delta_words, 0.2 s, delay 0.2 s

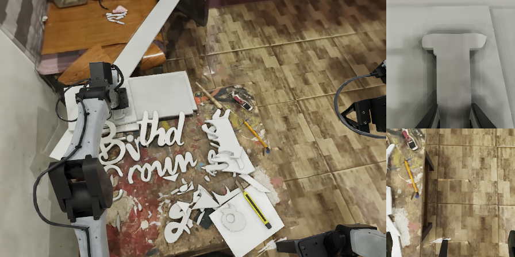R 385 481 270, -12 87 47, 97 0 24, 98. L -271 755 469, -9 86 50, 99 1 17, 28. Camera 803, 0 90 43, 100 0 0

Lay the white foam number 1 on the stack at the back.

R right 0 L left 3 up 2 away 2 tipaway 1 ccw 1 tipleft 1 close 8
